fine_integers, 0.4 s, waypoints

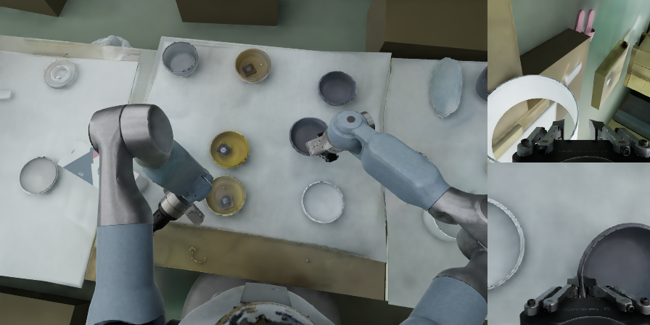R 528 -143 79, 14 7 -99, 87 46 16, 8. L 153 405 135, -65 65 -40, -57 -6 82, 32. Camera 142 13 1132, 30 8 -95, 11 -99 -5
52801,-14255,7877,15755,26109,2124,784,15287,40548,13467,14455,-20261,-16127,3198

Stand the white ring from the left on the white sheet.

55463,-19992,7877,17987,24461,1996,0,13473,42356,12467,14487,-20305,-16103,2574
